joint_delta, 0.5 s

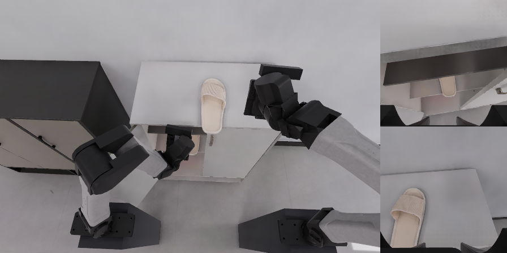R joints 39 82 72 -33 31 30, 336 -147 171, 81 -1 -58, -5 -100 -5, 53. L joints -47 115 38 30 -30 -26, 302 103 -112, 77 -10 -64, -16 -99 -3, 41. Camera -33 37 736, 46 3 -89, 4 -100 -1

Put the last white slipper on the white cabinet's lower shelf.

R420440489443421431515 L478354564270450495494
